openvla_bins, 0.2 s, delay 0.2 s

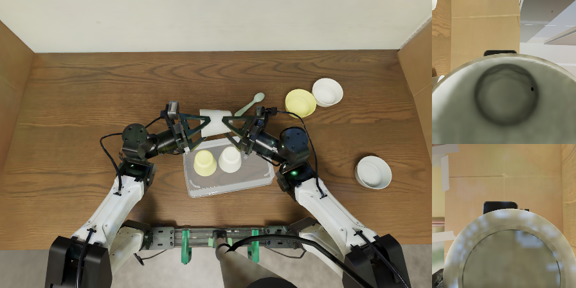R 28 -49 672, -89 -43 17, 1 35 94, 62. L -26 -47 670, 93 -35 14, 1 -35 -93, 76. Camera 910, 0 -32 -95

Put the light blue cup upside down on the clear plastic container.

128 128 128 129 128 128 58 128 128 128 128 128 128 254
